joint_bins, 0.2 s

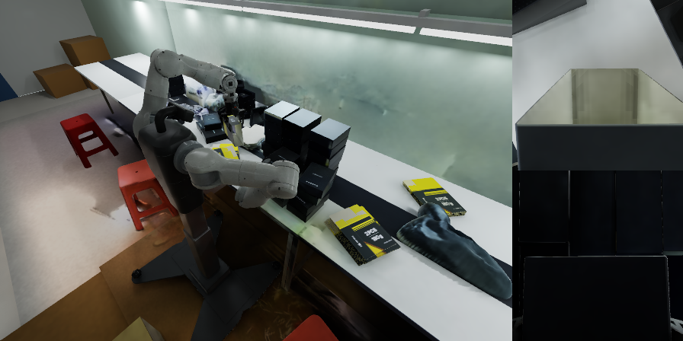R joints -175 31 111 -126 16 39 -76, 401 -172 187, 95 31 0, 0 0 100, 53. L joints -63 -89 79 -92 -85 -16 -60, 411 104 295, -7 -17 -98, -90 44 -1, 58. Camera -295 -755 974, 52 52 -67, 69 -72 -1

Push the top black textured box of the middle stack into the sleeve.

128 128 129 128 128 128 128 41 128 128 128 128 128 128 128 151
